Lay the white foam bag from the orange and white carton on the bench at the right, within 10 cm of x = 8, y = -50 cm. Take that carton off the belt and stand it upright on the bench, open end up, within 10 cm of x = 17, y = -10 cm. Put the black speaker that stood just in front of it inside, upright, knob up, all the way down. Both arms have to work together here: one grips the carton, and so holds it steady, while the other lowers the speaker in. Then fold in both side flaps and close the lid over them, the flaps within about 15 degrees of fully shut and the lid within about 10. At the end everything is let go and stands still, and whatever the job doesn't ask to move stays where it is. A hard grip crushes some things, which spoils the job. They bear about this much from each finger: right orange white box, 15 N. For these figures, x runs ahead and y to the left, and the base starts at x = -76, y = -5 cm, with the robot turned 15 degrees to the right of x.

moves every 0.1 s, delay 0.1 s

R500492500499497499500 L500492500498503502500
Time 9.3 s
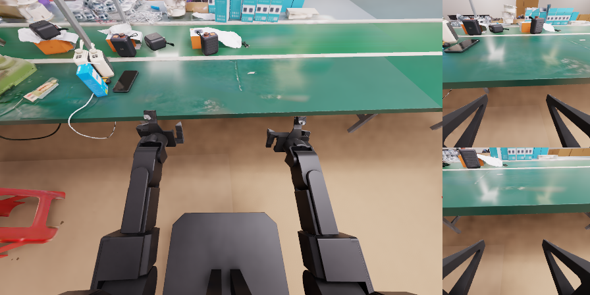C560 R559612336498540592600502502099e573606217 L448604340500532595600501500099e436606219

R498483500498495497500 L500483500496505503500
R501463501498490494500 L498460501496509507500
R501448503497486492500 L498442504496513509500
R503439509499485490500 L499437506498515510500
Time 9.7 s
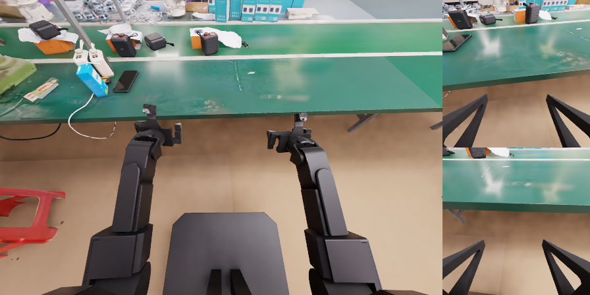C560 R559605334488551585599498515099e579604221 L449597338509546589599507486099e430604225

R500442509499484491500 L500445506497515511500
R498459509498484491500 L504462506495515511500
R498470510498485490500 L507471508495515511500
R496479510495485490500 L508479508493514510500
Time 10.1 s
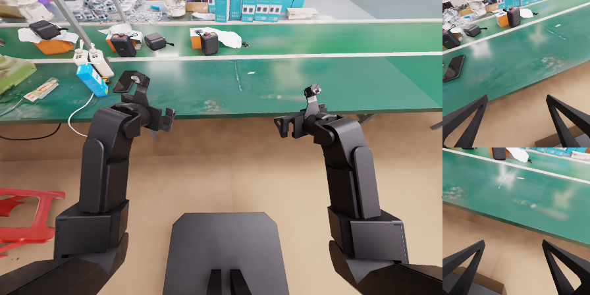C560 R558589336475558578592490537099e593599235 L451582340521556580591518464099e416597240

R496481511495484491500 L508482509492514510500
R499482513495485491500 L506484510492514511500
R501485512493486490500 L504486511491514511500e467462540
R499485512493485490500e533462539 L504487510491513510500e466456539
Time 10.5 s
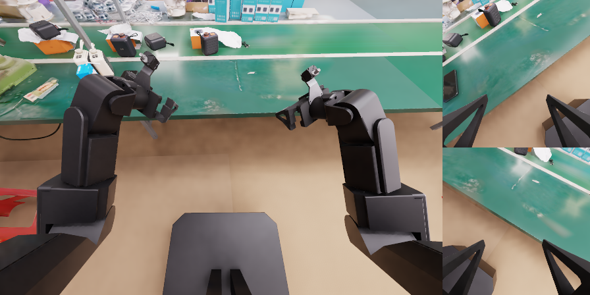C560 R555582338465569564579485559099e604589249 L457574341531568566578522441099e407587255

R499484513494485490500e535456538 L500488511491513513500
R504486512494486488500 L505488510490514511500
R500486512493486490500 L505487511490513510500e479449538
R498487512493486491500e519455535 L504486511491512510500e472434536
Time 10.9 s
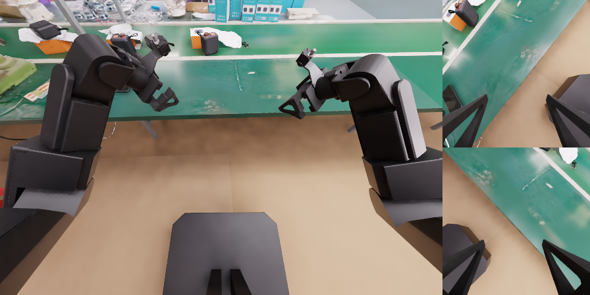C560 R553575341461579547561484578099e614574263 L462569343534580549559522422099e398570270

R501486513494486491500e521448533 L495487511491512514500
R508486512493487488500 L500487511490512512500
R502486512492487490500 L503489512490512512500e495433531
R498487512493486492500e506446531 L501488511491512512500
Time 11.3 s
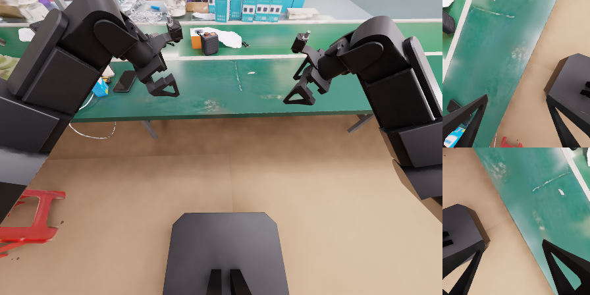C560 R551569344461587530540487591099e618556276 L466563345529591530537519409099e393544284

R502487513493487490500 L496486513491511512500
R509486514493488488500 L499488512490511511500e512435524
R504486514493487490500 L501487514491511512500
R504487513493488490500 L503485513491512512500
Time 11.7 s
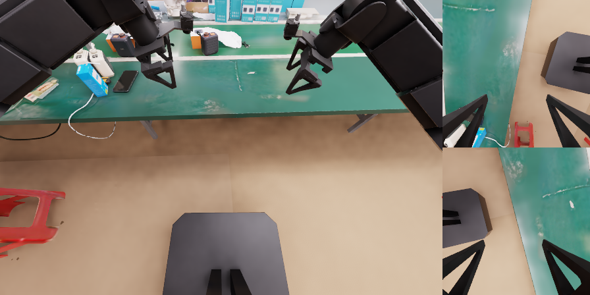C560 R549562346466593512515493599099e618535287 L465557347518598513516510402099e397519293

R504487513493489490500 L509486513491512510500e536440522
R503491511495491492500e483450518 L503489513494508509500
R499494510497494493500e483463515 L499490512497504507500
R500499506498498496500 L500497506497501502500e513484505
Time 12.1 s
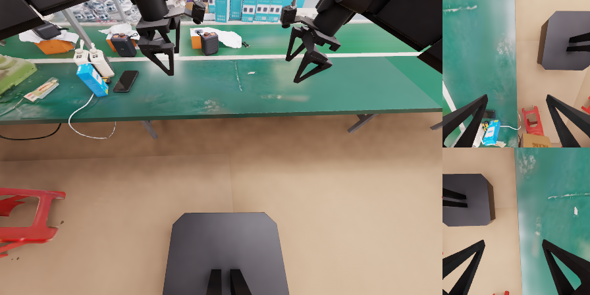C560 R550558349474597500501500600099e614517294 L468553349509600500499500400099e406502300

R500500505 L499500504e508490502
R499500502 L501497504
R499500502 L502497503
R498500501 L502498502
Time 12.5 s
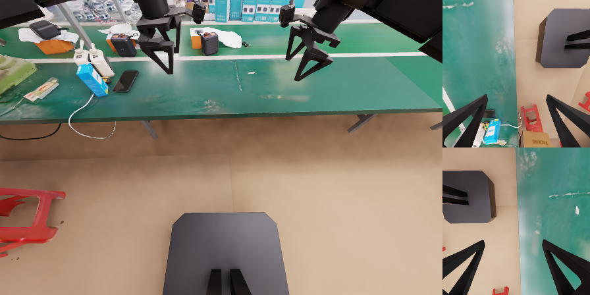C560 R550558350475597499501501600099e612514295 L467553350507600499500499400099e408499300

R499500501 L502498502
R498499501 L502498502
R498499502 L501499501
hold
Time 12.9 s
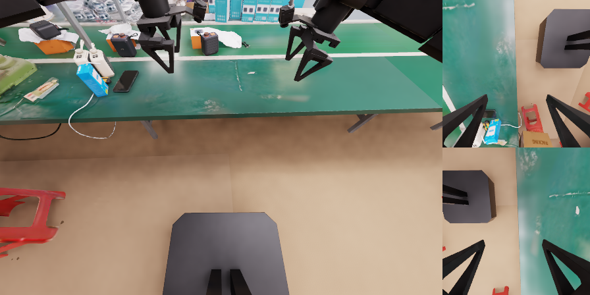C560 R550558350476597499501501600099e612514295 L468553350507600499500499400099e409499301

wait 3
B505501500
B510502500
B514502500
B518503500
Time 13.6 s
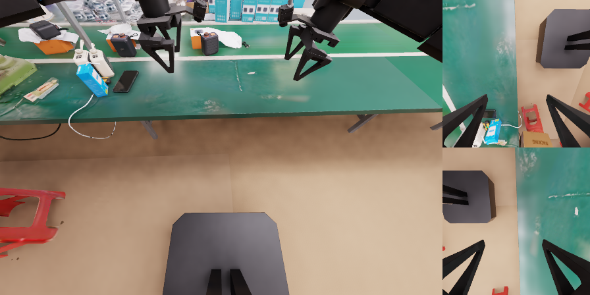C560 R550558351476597499501501600099e612514297 L468553351507600499500499400099e408499302

B520503500
B520504500
B520504500
B520504500
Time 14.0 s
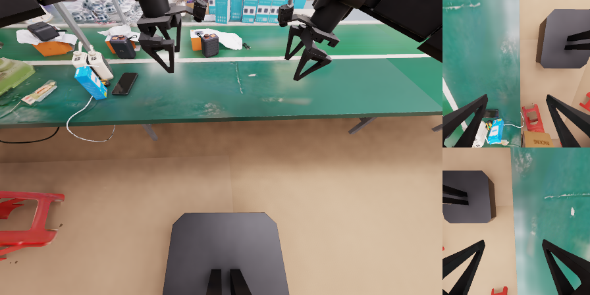C560 R549559353476597499499501600099e611515300 L467555352507600500502499400099e408501301

B520504500
B520503500
B520503500
B520503500
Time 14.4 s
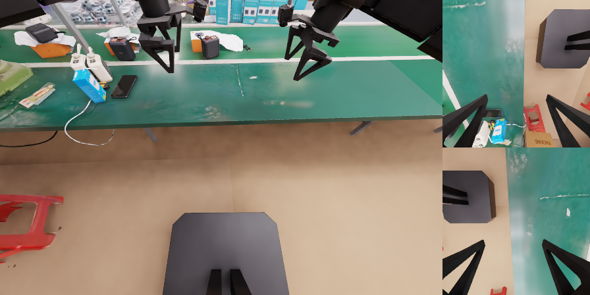C560 R552559350476597499499501600099e615514296 L470554349507600500502499400099e411500298

B520504500
B520504500
B520504500
B520504500
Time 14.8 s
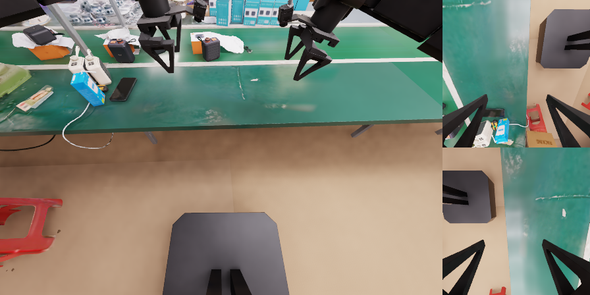C560 R550560347476597499501501600099e612515292 L468555347507600499500499400099e409501297

B520503500
B520503500
B520503500
B520504500
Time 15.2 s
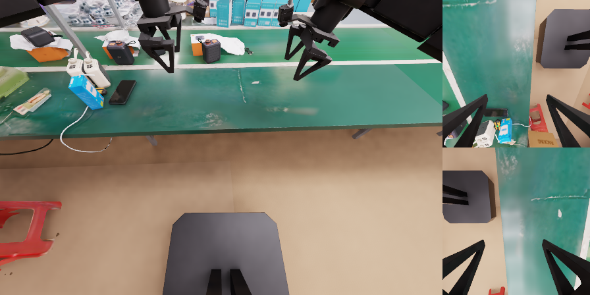C560 R551561350476597499500501600099e614517296 L469556350507600499501499400099e410502299

B520504500
B520504500
B520504500
B520504500
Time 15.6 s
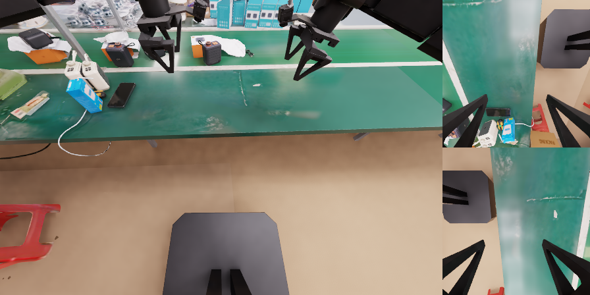C559 R551558352476597499500501600099e613513298 L469553352507600500501499400099e410499301

B520504500
B520503500
B520503500
B521503500
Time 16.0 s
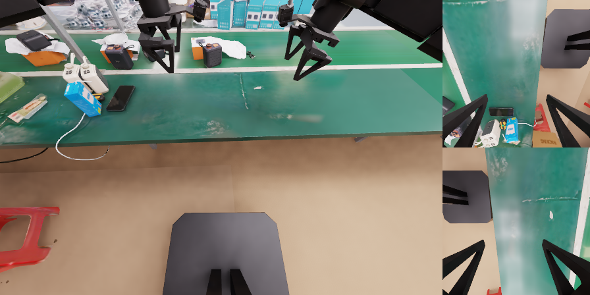C561 R552560350476597499500501600099e614516295 L469555349507600499501499400099e410501299

B521504500
B521504500
B520504500
B520504500
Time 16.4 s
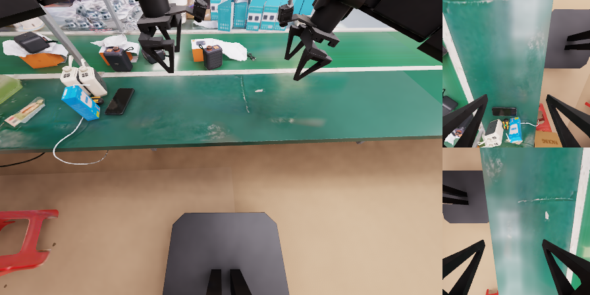C560 R549559350476597499499501600099e612515297 L467554349507600500502499400099e409500298

B520503500
B520503500
B520503500
B520504500
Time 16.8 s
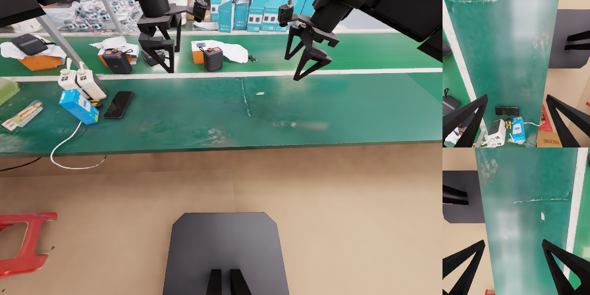C560 R552559353476597499499501600099e614514300 L470554352507600500502499400099e411500302

B520504500
B520504500
B520504500
B520504500
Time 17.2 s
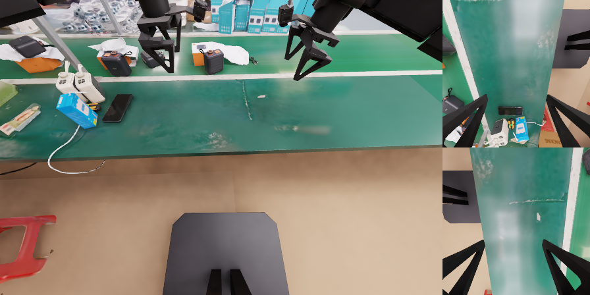C560 R553564351476597499499501600099e615519297 L470559350507600500502499400099e412505299

B520504500
B520503500
B520503500
B520503500
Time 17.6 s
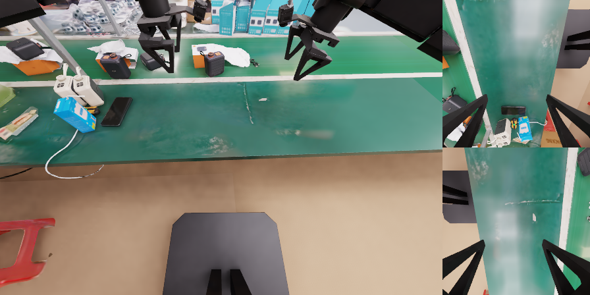C560 R550559351476597499500501600099e612515297 L468554350507600500501499400099e409500300

B520504500
B520504500
B520504500
B520504500
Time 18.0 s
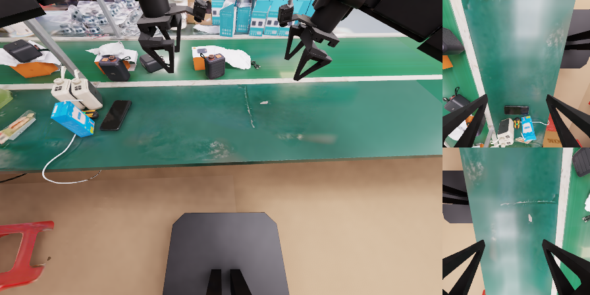C560 R553557348476597499500501600099e615513294 L471553348507600499500499400099e412499298

B520503500
B520503500
B520503500
B520504500
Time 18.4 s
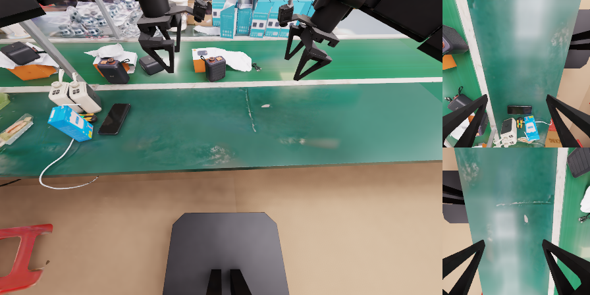C560 R548556349476597499500501600099e609512295 L465551349507600499500499400099e406497299

B520504500
B520504500
B520504500
B520504500
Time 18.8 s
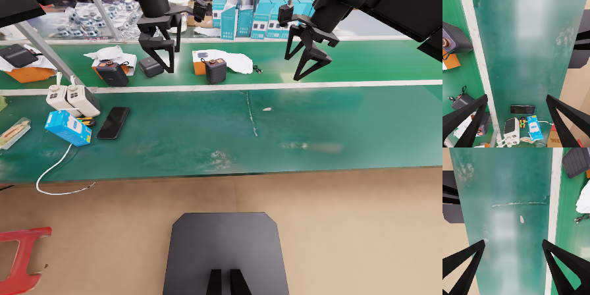C560 R552558350476597499500501600099e614514296 L469554349507600499501499400099e411500299

B520503500
B520503500
B520503500
B520504500
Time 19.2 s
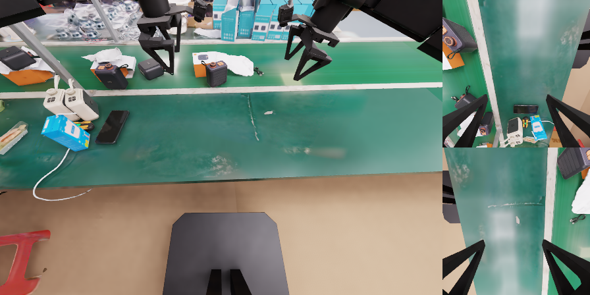C560 R551558351476597499500501600099e613514296 L469553351507600499501499400099e410499300

B520504500
B520504500
B520504500
B521504500
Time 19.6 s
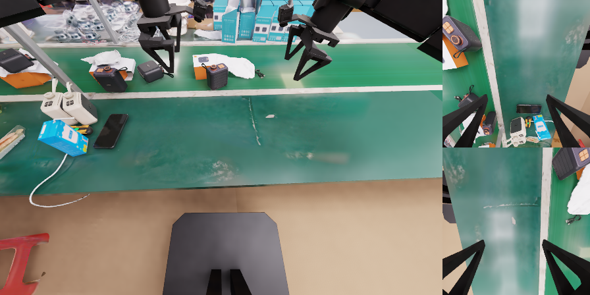C559 R550558352476597499500501600099e613514299 L468553352507600500501499400099e410499301

B521503500
B521503500
B520503500
B520504500
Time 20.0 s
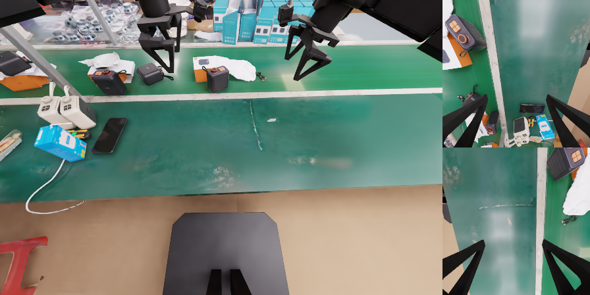C560 R550558351476597499500501600099e613514297 L468553351507600499501499400099e409499300

B520504500
B520504500
B520504500
B520504500
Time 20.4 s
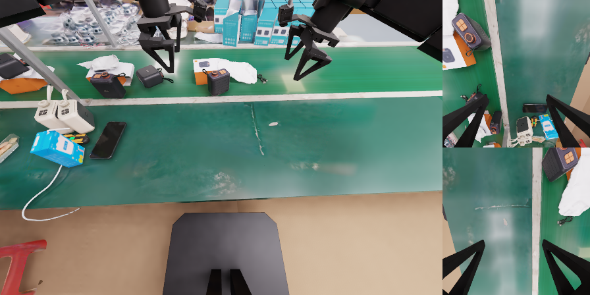C561 R550558349476597499500501600099e612514295 L468553348507600499501499400099e409499298

B520504500
B520503500
B520503500
B520503500
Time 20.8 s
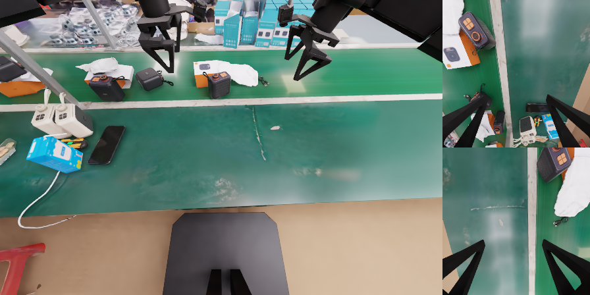C560 R547563350476597499501501600099e609519296 L465558351507600499500499400099e406504301

B520504500
B520504500
B520504500
B520504500
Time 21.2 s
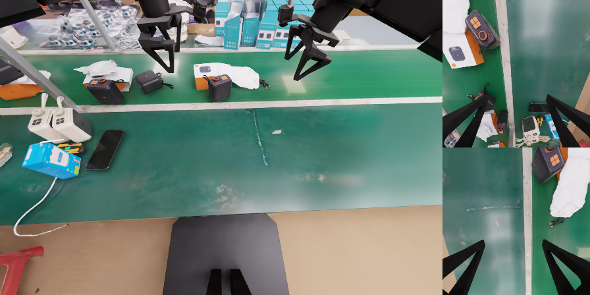C560 R546558351476597499501501600099e608513296 L464553351507600499500499400099e405499301

B520503500
B520503500
B520503500
B520504500
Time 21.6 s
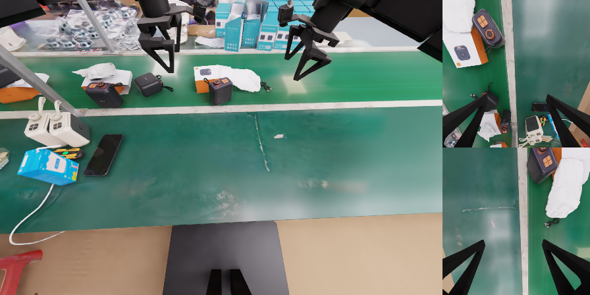C560 R548557353476597499499501600099e610513299 L466552352507600500502499400099e407498301

B520504500
B520504500
B520504500
B520504500
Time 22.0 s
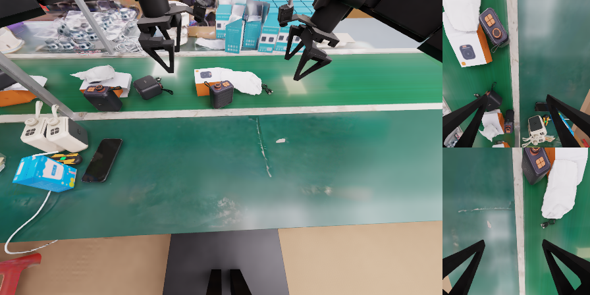C560 R552558348476597499500501600099e614514294 L470553348507600499501499400099e411499298

B520504500
B520503500
B520503500
B520503500
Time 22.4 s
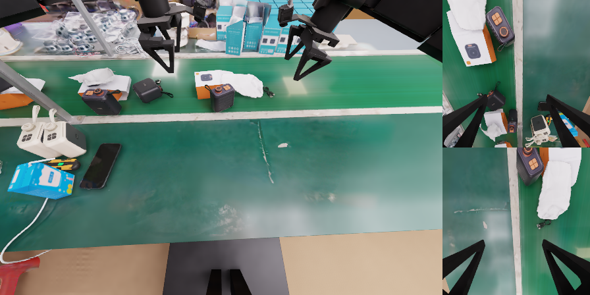C560 R551559352476597499500501600099e613515298 L468555351507600500501499400099e410501301

B520504500
B520504500
B520504500
B520504500
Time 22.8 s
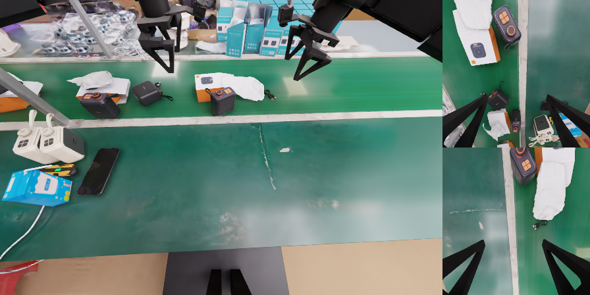C560 R549560352476597499500501600099e611516298 L466555351507600500501499400099e408501301

B520503500
B520503500
B520503500
B520504500
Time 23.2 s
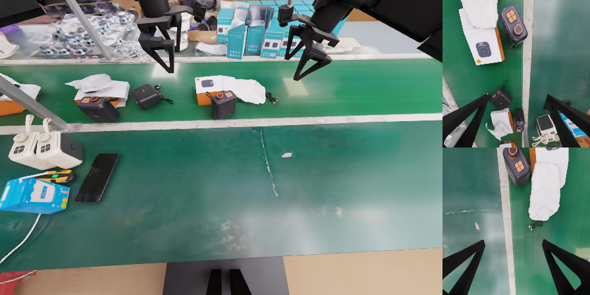C561 R550560345476597499500501600099e612515291 L468555345507600499500499400099e409501295

B520504500
B521504500
B521504500
B521504500
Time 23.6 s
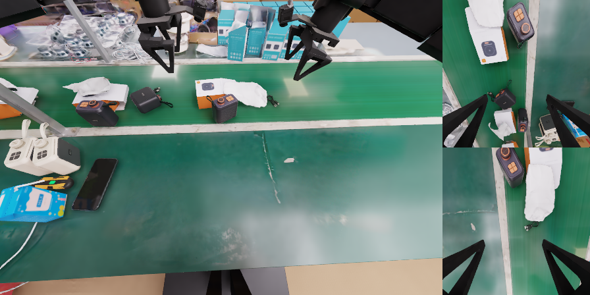C560 R551558350476597499499501600099e614514297 L469553348507600500502499400099e411499297

B520504500
B520503500
B520503500
B520503500
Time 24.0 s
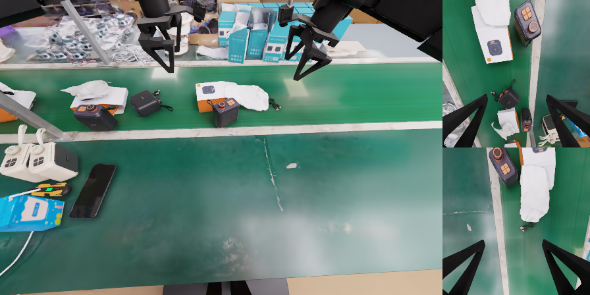C560 R550558351476597499500501600099e612514297 L468553350507600499501499400099e409499300

B520504500
B520504500
B515503500
B510502500
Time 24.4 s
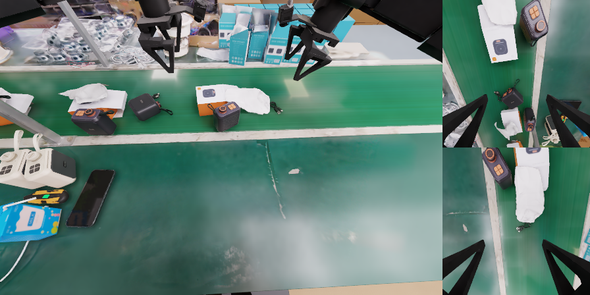C560 R551558351476597499500501600099e613514296 L468554351507600499501499400099e410500300

B506501500
hold
hold
hold
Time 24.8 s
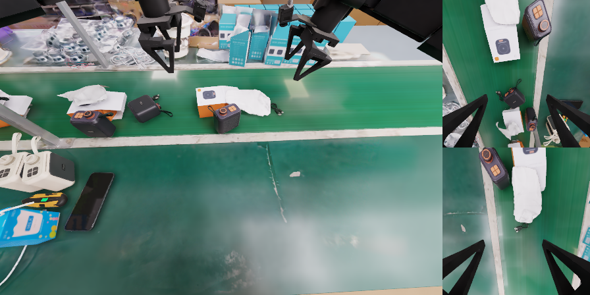C560 R548557349476597499499501600099e611512296 L466552348507600500502499400099e408498297

hold
R496509504500499500460
R492517508500499499460
R484527512499499499460
R480536511498498500477e477504516
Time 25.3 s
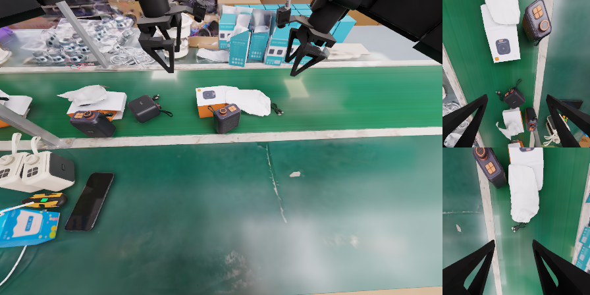C560 R546560352478597502498498600049e608513298 L466552348507600500502499400099e408498297

R480539511497499500493e475503517
R494527508498500496500
R489518511
R488523511500499499500e481504511
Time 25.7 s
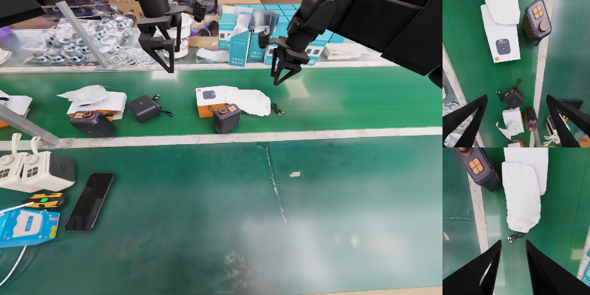C560 R541571356479598500496499600042e600515303 L466552348507600500502499400099e408498297

R485524509e478504512
R490524506498499498500
R493518506
R496515503
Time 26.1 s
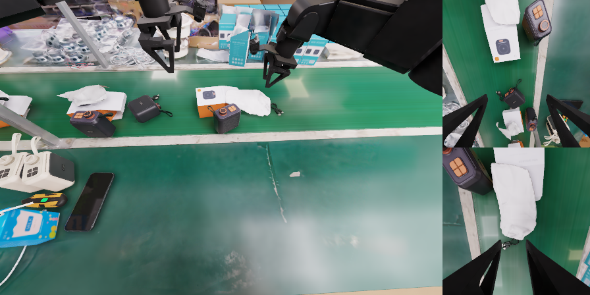C560 R537576360478598501495498600042e594515306 L466552348507600500502499400099e408498297

R495516500498500499500
R494515501
R491514501
R492514500
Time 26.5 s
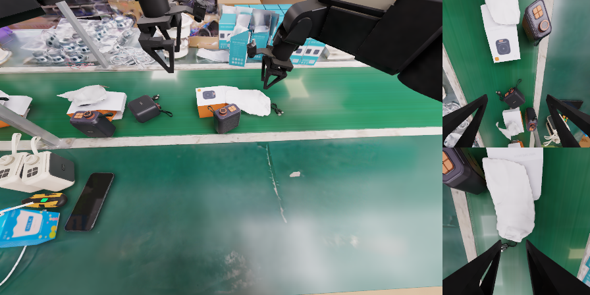C560 R536579362479598500495499600042e592517307 L466552348507600500502499400099e408498297

R494514500
R494513501499499500500
R494512500
R494509498
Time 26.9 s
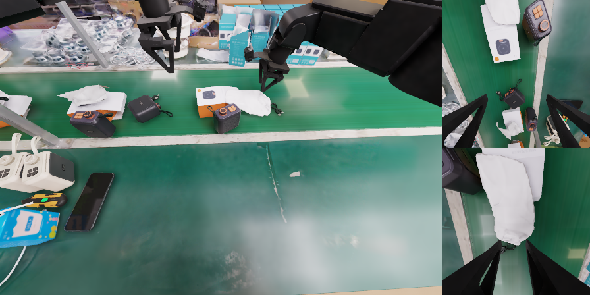C560 R535582363480598500494499600042e590518308 L466552348507600500502499400099e408498297

R496507498
R496506498
R496506498
R496506497
R495506497
R496505498
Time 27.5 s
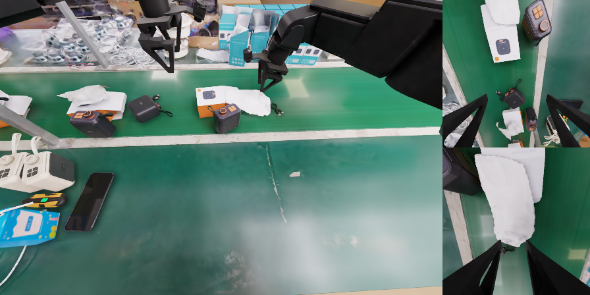C560 R535583362480598499494499600042e589519308 L466552348507600500502499400099e408498297

R497502499
hold
hold
hold
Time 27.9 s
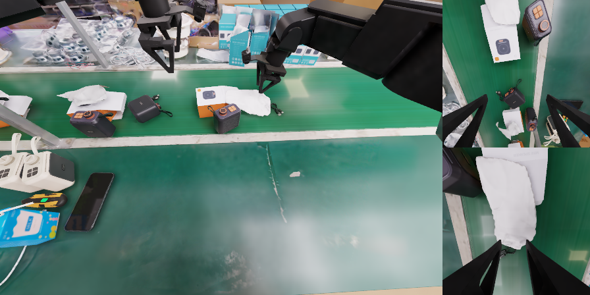C560 R534584362480598499494500600042e589520308 L466552348507600500502499400099e408498297

R501507500
R501512500
R501521499
R499523499499501501500
R498520498
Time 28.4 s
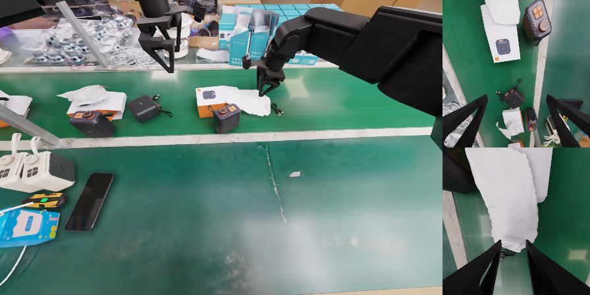C560 R534590362479598499495500600042e588523308 L466552348507600500502499400099e408498297

R499516499
R499512500
R498510500
R498509500
